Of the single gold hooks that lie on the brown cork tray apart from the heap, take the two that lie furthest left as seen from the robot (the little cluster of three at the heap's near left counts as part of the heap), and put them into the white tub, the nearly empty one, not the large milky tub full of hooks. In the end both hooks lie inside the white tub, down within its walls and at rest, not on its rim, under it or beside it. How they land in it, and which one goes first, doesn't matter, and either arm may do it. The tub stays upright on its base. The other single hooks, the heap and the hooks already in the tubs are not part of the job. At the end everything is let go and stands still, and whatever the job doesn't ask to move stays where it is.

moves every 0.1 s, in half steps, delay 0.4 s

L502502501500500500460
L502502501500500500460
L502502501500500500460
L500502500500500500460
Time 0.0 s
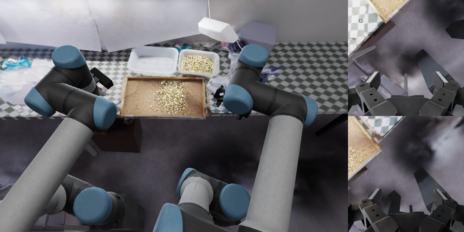C561 R555677355500600497576498435085 L428677354498600498575500434085

L500502500500500500468
L498502499500500500476
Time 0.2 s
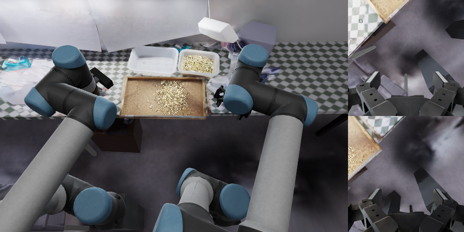C561 R555677355500600497576498435085 L428677354498600498575500434068

L498502499500500500488
hold
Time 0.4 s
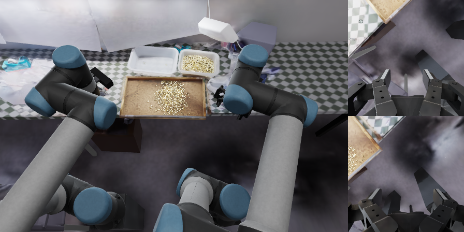C561 R555677355500600497576498435085 L428677354498600498575500434044

hold
L505508509500498500500
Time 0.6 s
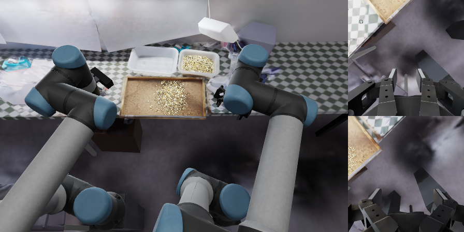C561 R555677355500600497576498435085 L428677354498600498575500434021

L523530539500492500500
L544562576500482500500
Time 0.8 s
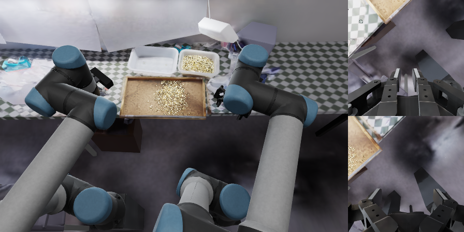C561 R555677355500600497576498435085 L428677354498600498575500434021

L563596607500474500500
L575624618501470498500
L580642615501468498500
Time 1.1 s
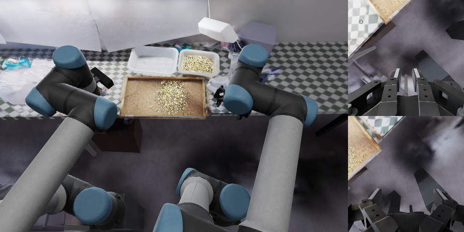C561 R555677355500600497576498435085 L429678356498600498576500436021

L577648599501468498500
L567642579501470498500
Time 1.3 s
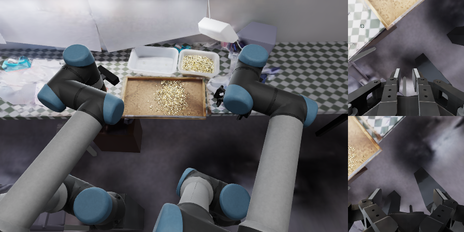C561 R555677355500600497576498435085 L434686365499600499581500442021

L550618555501476498500
L532578531500484500500
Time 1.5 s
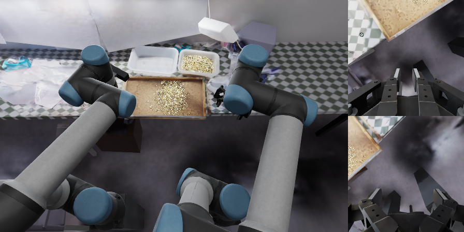C561 R555677355500600497576498435085 L442699377499600499587500450021

L514536511499494502500
L504510501
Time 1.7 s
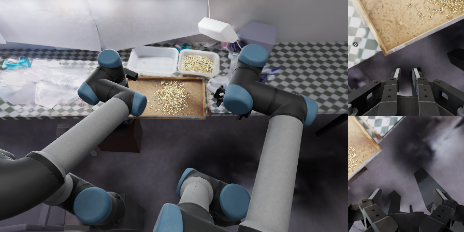C561 R555677355500600497576498435085 L448712385500600500591500459021

hold
hold
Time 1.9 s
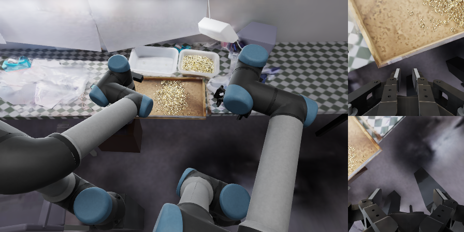C561 R555677355500600497576498435085 L451721389500600500594500465021

hold
L522522517500492500500
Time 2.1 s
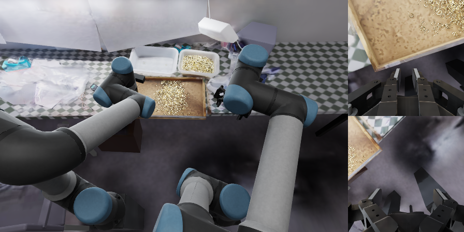C561 R555677355500600497576498435085 L452722389500600500594500465021

L565570554500474500500
L602618581500458500500
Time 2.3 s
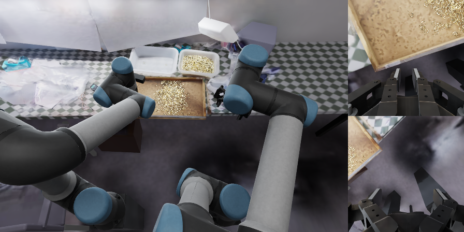C561 R555677355500600497576498435085 L452722389500600500594500465021

L596616572500460500500
L553564537500478500500
L515516510
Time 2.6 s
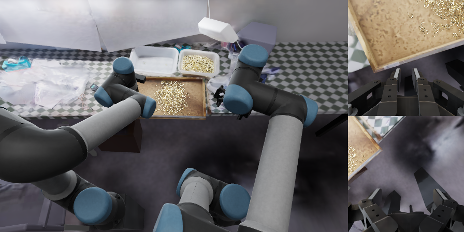C561 R555677355500600497576498435085 L456726392500600500596500471021

hold
hold
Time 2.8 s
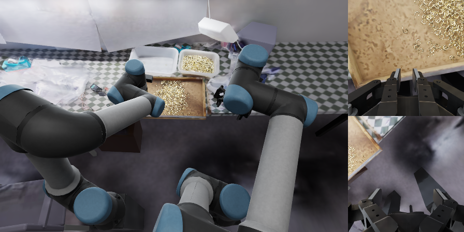C561 R555677355500600497576498435085 L466739400499600500599501485021

hold
hold
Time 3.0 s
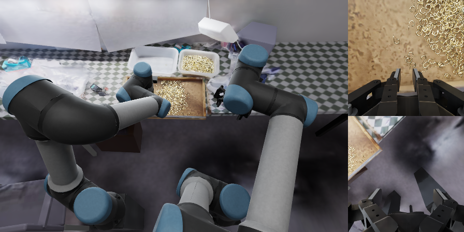C561 R555677355500600497576498435085 L468741401499600499599501488021

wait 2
L504508511501496498500
L512528530501486498500
L514536534500482500500
L508526522500486500500
L501510506
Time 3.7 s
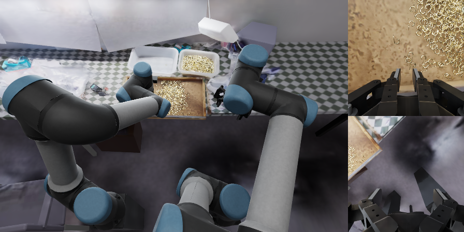C561 R555677355500600497576498435085 L468741401500600500599500488021

L499504502
L498504499
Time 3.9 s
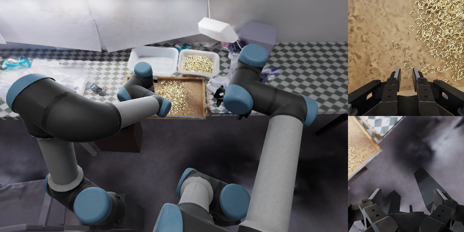C561 R555677355500600497576498435085 L470744405500600500600500494021

L498504499
hold
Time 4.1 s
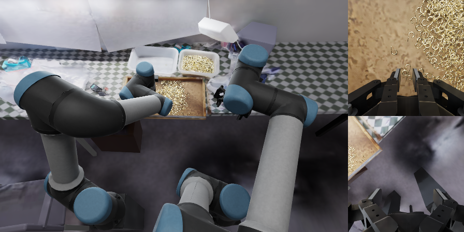C561 R555677355500600497576498435085 L470745406500600500600500496021

hold
hold
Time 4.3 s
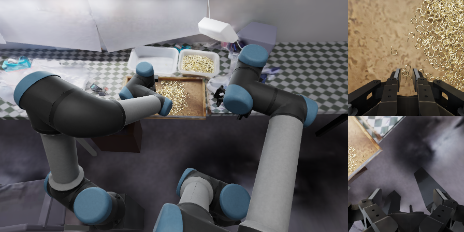C561 R555677355500600497576498435085 L470745406500600500600500497021

hold
L500502500500486500500
L498504499500472500500
L498504499500460500500
L498504499500460500500
L498504499499460502500
L498504499499460502500
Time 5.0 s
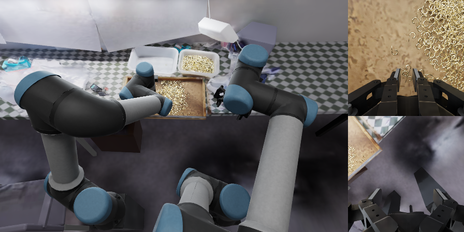C561 R555677355500600497576498435085 L470746406500600500600500504021

L498506499500474500500
L500506500500490500500
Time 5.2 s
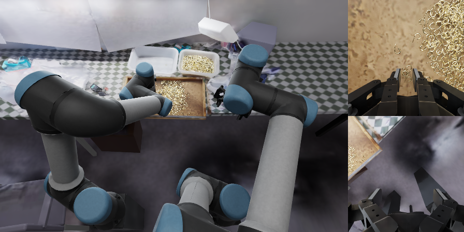C561 R555677355500600497576498435085 L470746406500600500598500517021

L500506500
hold
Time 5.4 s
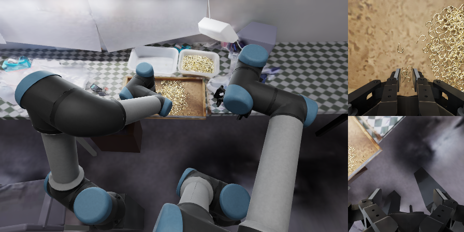C561 R555677355500600497576498435085 L470746405500600500595501530021

hold
L500502500
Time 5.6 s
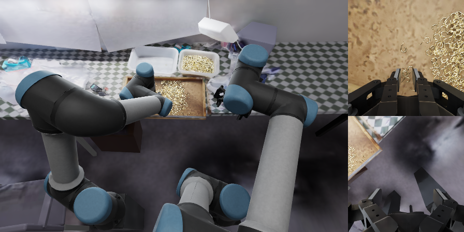C561 R555677355500600497576498435085 L470747405500600500594500534021

hold
L500504500
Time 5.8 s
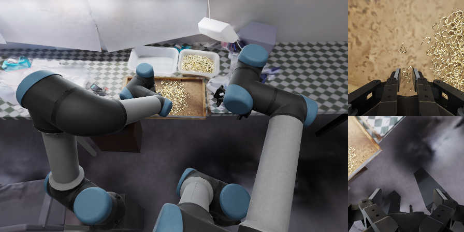C561 R555677355500600497576498435085 L470747405500600500594501534021

hold
L500504500
hold
L500504500
L500504500
L500504500
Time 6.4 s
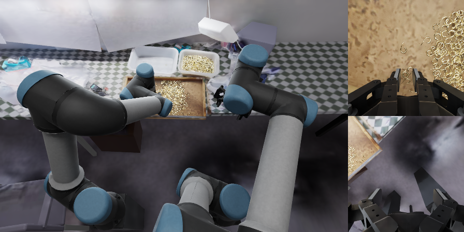C561 R555677355500600497576498435085 L470748406500600500594501534021

L500504500
L498504499
L498504499
L500500500
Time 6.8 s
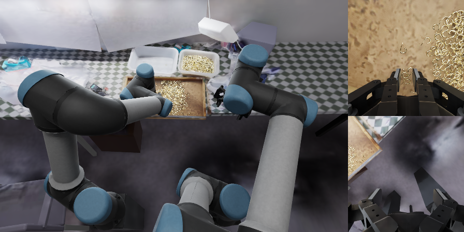C561 R555677355500600497576498435085 L470748406500600500594501534021

hold
L498498499
